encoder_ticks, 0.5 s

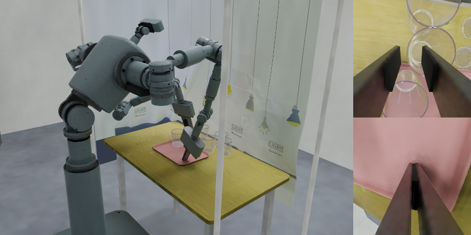R joints 48 110 -70 -83 81 -6 118, 358 -63 16, 0 44 -90, 0 -90 -44, 0. L joints -155 -100 137 -97 4 103 -55, 532 132 106, 31 -3 -95, 13 -99 7, 31. Camera -658 -1383 865, 55 76 -34, 81 -59 0
2596,3295,1248,1107,2968,1983,3393,0,285,916,3609,947,2099,3223,1424,31

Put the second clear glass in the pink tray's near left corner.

2596,3295,1248,1107,2968,1983,3393,0,293,921,3605,987,2101,3177,1427,0
